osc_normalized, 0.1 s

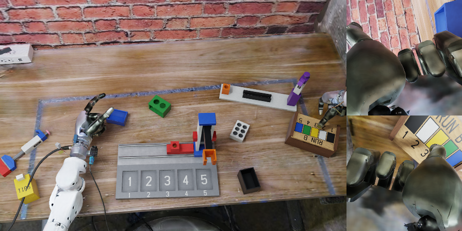R 564 -541 95, -23 11 -97, -86 44 25, 58, tips -6 -127 249, -4 -196 250, 12 -136 156, 36 -137 149, 50 -146 133. L 659 201 135, 44 -88 19, 83 31 -47, 96, tips -54 119 230, -55 231 225, -16 150 130, 6 152 125, 21 164 111. Camera 27 31 1134, 50 -4 -87, -8 -100 0

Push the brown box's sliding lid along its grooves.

[-0.033, 0.019, -0.026, 0.000, 0.000, 0.000, -0.25, 0.000, 0.000, 0.000, 0.000, 0.000, 0.000, 0.000, 0.000, 0.000, 0.000, 0.000, 0.000, 0.000, 0.000, 0.000, 0.000, 0.000, 0.000, 0.000, 0.000, 0.000, -1.00, 0.000, 0.000, 0.000, 0.000, 0.000, 0.000, 0.000, 0.000, 0.000, 0.000, 0.000, 0.000, 0.000, 0.000, 0.000]
